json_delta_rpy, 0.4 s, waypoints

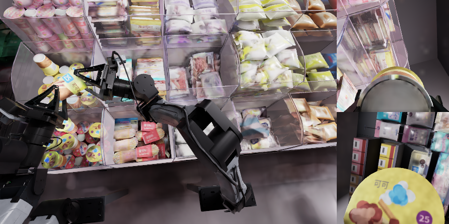R 370 178 312, 13 95 30, 18 27 -94, 94. L 325 240 316, 97 -25 6, -12 -21 97, 46. Camera 83 -38 705, 39 -7 -92, -8 -100 4

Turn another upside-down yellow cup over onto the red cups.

{"right": {"position": {"x": 3.7, "y": 8.0, "z": 0.7}, "rotation": {"roll": 0.5, "pitch": -1.1, "yaw": -1.2}, "grip": 0.96}, "left": {"position": {"x": -0.1, "y": -0.1, "z": 0.1}, "grip": 0.34}}
